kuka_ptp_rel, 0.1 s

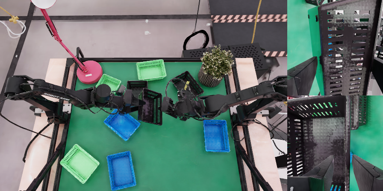R joints 8 81 46 -3 20 96, 5 -59 159, 25 78 -58, 0 -59 -80, 22. L joints 4 83 35 31 5 -87, 10 34 191, -2 -96 -28, -2 -28 96, 64. Camera -310 -11 1049, 40 4 -92, 2 -100 -3

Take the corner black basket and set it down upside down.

R: PTP_REL {A1 0.95, A2 -4.99, A3 -0.59, A4 -5.21, A5 -0.71, A6 0.18}
R: GRIP(31.7)
L: PTP_REL {A1 -0.36, A2 0.97, A3 1.44, A4 -1.14, A5 -0.41, A6 4.97}
L: GRIP(49.7)
